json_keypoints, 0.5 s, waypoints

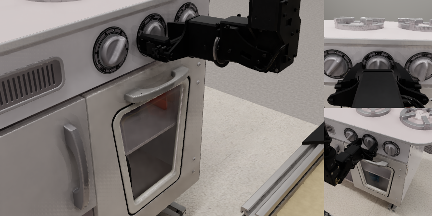R 307 52 325, 100 0 -7, 0 -100 2, 55. Camera -29 448 510, 56 -66 -49, -76 -65 0
{"arm": {"points": [187.1, 52.3, 333.2, 306.8, 89.4, 324.6, 306.8, 14.9, 326.2]}}

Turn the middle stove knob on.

{"arm": {"points": [187.8, 52.6, 334.0, 307.6, 78.6, 324.8, 307.3, 25.1, 325.7]}}
